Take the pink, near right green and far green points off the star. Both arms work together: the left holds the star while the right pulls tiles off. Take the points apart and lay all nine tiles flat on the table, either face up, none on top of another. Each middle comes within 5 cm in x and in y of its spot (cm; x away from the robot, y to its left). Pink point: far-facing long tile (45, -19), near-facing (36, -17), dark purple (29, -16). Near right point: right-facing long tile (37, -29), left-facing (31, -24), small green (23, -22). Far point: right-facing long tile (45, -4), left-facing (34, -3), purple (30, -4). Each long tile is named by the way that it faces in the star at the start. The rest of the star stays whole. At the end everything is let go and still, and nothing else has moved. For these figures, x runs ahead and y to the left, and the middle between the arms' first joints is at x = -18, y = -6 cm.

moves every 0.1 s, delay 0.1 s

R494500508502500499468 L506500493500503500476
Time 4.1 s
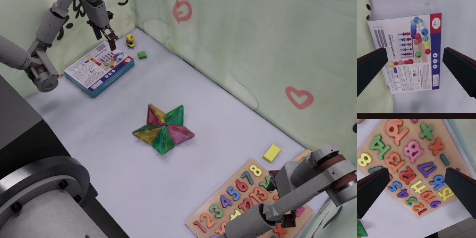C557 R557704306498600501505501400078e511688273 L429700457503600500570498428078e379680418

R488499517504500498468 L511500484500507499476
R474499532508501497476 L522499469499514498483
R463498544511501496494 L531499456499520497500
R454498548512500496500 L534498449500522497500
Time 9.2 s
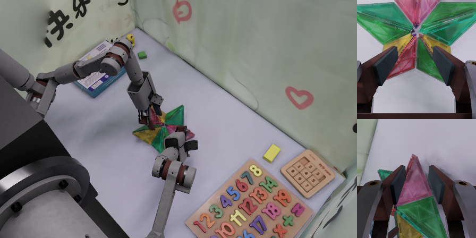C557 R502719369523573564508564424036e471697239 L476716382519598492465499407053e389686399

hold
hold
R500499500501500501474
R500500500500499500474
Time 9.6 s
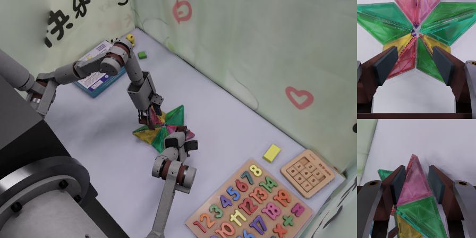C557 R502719369522573564508564424032e471697239 L476716382519598492465499406053e389686399

R501500499500500500481
R500499500500500500481
R500500500500499500482
hold
hold
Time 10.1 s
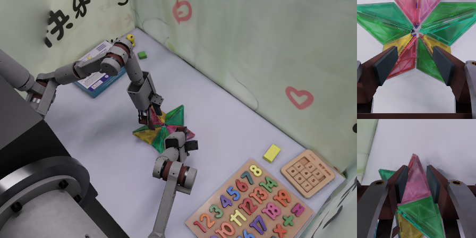C557 R502718369522573565508565424029e471697238 L476716382519598492465499406053e389686398

R501501500501500503490
R501502499502500506490
R503503498503501509490
R504504498504501511490
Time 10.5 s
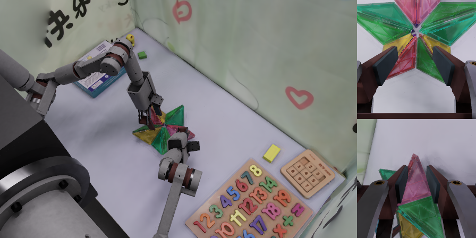C557 R502719369517573566505567426029e473697237 L476716382519598492465499406053e389686398

R506504498504501510490
R506504498503501509490
R508500496502501507490 L500499500
R510496496502501504490
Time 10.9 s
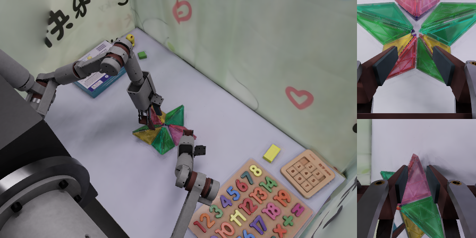C557 R504720368507571570494570429029e476697234 L476716382519598492465499406053e390686398

R510488496 L499495500
R510482496 L498490501
R508482498e502501510 L499489501
R506485499e500500510 L499490501
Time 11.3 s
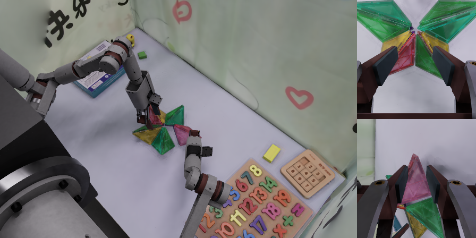C557 R508716366506571570492570429029e478698234 L474714382518598492464498407053e390686398

R503492500 L500494500
R500497501
hold
hold
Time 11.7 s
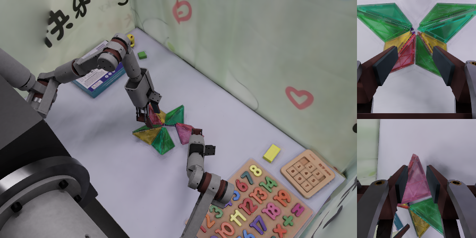C557 R509714366506571570492570429029e478698237 L474712382518598492464498407053e391685398

hold
R502498499498503506490 L507497501501494496465
R503498499496505512490 L514495501501488493465
R505495499493511523490 L525492497499479485476
R507493498489517533490 L535488496499470477494
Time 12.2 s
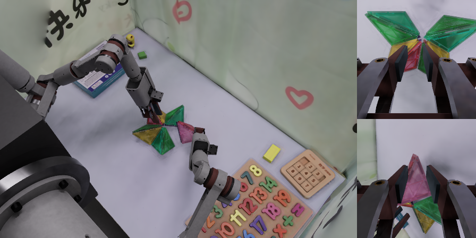C557 R509713365500575566478564427029e479697244 L480710383528596496479502402021e388687395

R508491499485520536490 L531489486495468473500
R509489500483522536490 L525492478492467471500
R508488500480523534490 L515497469489469470500
R506490499477523533490 L508501459487473469500e425511410
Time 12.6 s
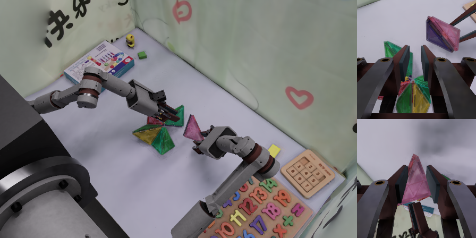C557 R512710362475583549430519431029e484693270 L494703378565574514530491405017e373695375

R504491500475523530490 L505508465489480477500e439500420
R502492499472523528490e529477539 L505513472491487483500
R499493499469522525490e530477534 L506510487495493491500
R499494498467521523490 L505509496
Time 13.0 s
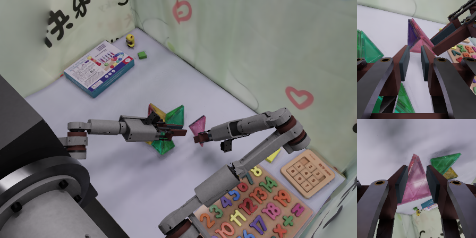C557 R512708361450582526415459467029e494683291 L498705366582552525547465419017e351697348

R499495498467520519490 L504502501e501498490
R497495499468517517490 Le498497489
R498496499477512511490
R499497500486507506490
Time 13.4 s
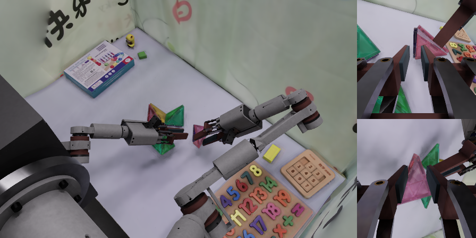C557 R511706359432574504428433518029e502673302 L499707365582552525547464420017e351696344

R499499500493503503490
hold
hold
hold
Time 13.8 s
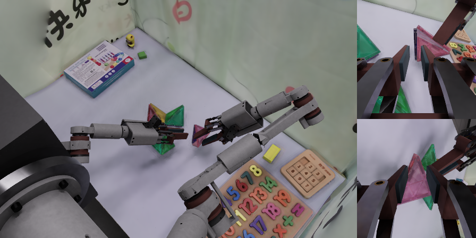C557 R511706359430571500432432528029e504671304 L499707365582552525547464420017e351696344

L503502501
L507504502
L513508504499499499500
L517510506
L516510505
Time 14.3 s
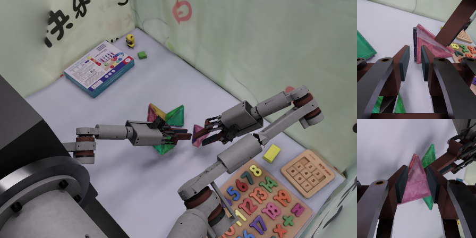C557 R511706359430571500432432528029e504671304 L503710366582551525548463420017e353696344

L514508504
L508506503
L504502502
L502501501
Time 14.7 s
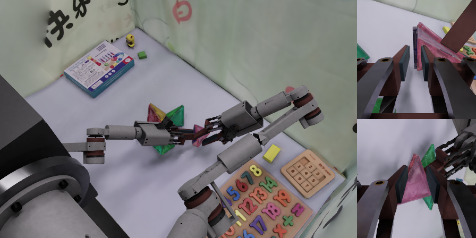C557 R511706359430571500432432528029e504671304 L508713368582551525548463420017e357696346

Le502501505
Le502501505
hold
hold
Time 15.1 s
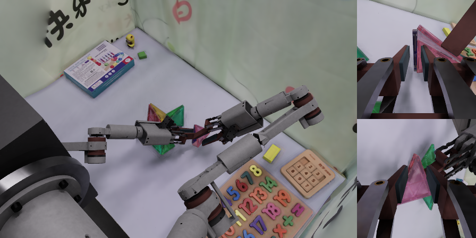C557 R511706359430571500432432528029e504671304 L509712368582551526548463420017e358696347

hold
L500500499500500501483
L500500499500500501483
L501500500500500500492
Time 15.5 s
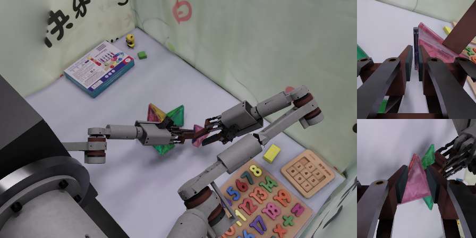C557 R511706359430571500432432528029e504671304 L508713368582552526548463420006e358696347

hold
R500500500502502503490
R501499500503503506490
R502499499504504509490e498499501
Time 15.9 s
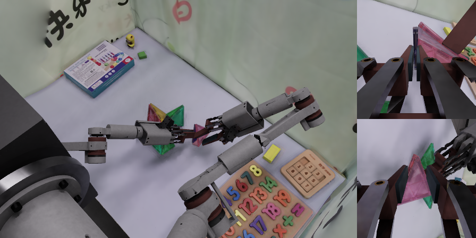C557 R511705359428569503434430528029e504671304 L508713368582551526548463421004e358696347

R502499499505506511490e498500500
R503497500505506510490
R506496499504504507490
R511493497502502504490 Le500501506
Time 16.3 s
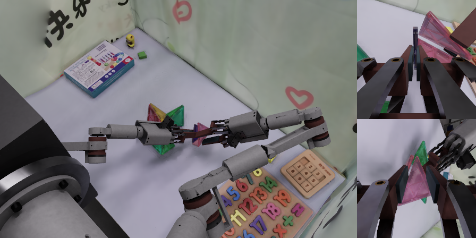C557 R512704359419557513447419527028e505671304 L508713369581552526549463421004e358696347

R516490496 Le500501506
R515491498
R512492499
R507496499
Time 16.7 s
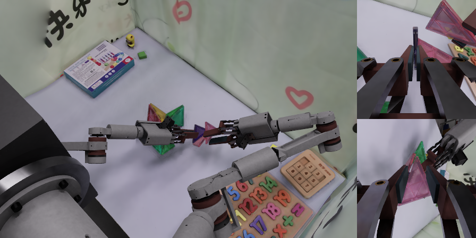C557 R518701358418555514450418527028e510670303 L509712368582552526548463421004e359696348

R502499500
hold
hold
R502502503505497496490
R505504506510494491490
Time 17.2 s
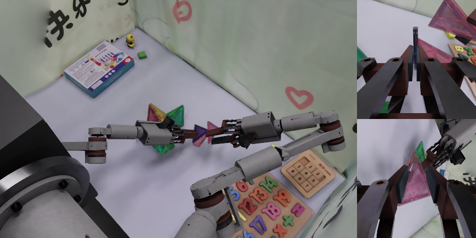C557 R519700358418555514449418525028e511669303 L509712368582552526548463421004e359696348

R509507512516487482490
R512510518522481474490
R514514521524477471490
R514518521523473469490
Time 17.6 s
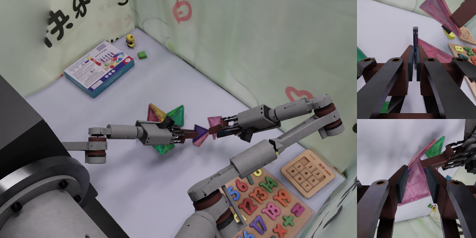C557 R523704365434574516425436488028e510671303 L509712368582552526548463421004e359696348

R514521520519470469490
R515523521516470469490
R512525517511475474490
R508528513507479479490e502513483
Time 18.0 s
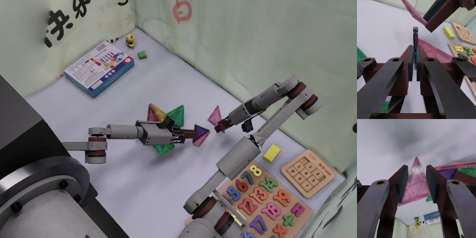C557 R530713374466592519422484440028e508675298 L509712368582552526548463421004e359696348

R505524507504488488490e504510485
R502521500500495495490
R500513499
R499506500
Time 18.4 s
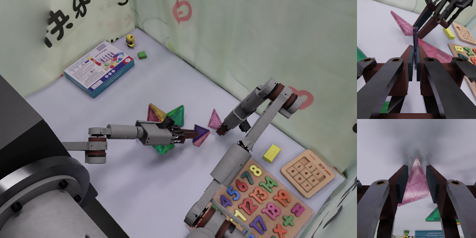C557 R532722377478596520431499427028e508679293 L509712368582552526548463421004e359696348

R500502500
hold
hold
hold
R500498500500500500514
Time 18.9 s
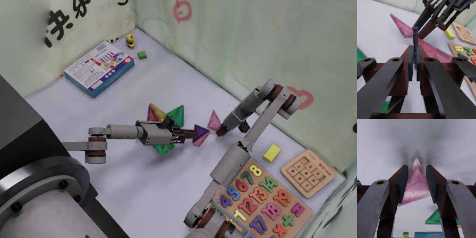C557 R532723377478596520431499427028e508679293 L509712368582552526548463421004e359696348

R500496500500500500512
R498485497502493500509
R496475493504486501500
R494470486509472501500
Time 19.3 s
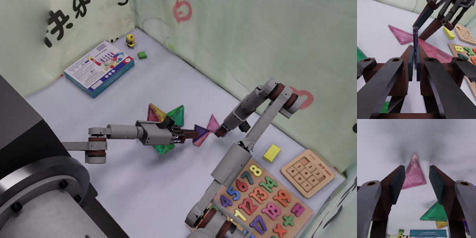C557 R531719376476595519437500422038e509679292 L509712368582552526548463421004e359696348

R490468480513459500500
R489471476516455500500
R488474475518453501500
R488478475521453501500
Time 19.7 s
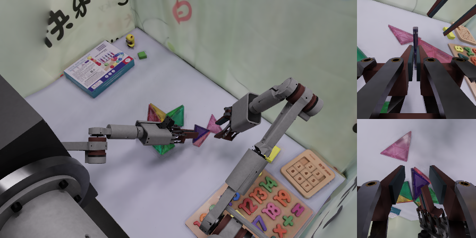C557 R525706367461590520496520402038e518679288 L509712368582552526548463421004e359696348

R489481474523454501500
R488490479519464501500
R488499485515473501500
R490505492508485500500
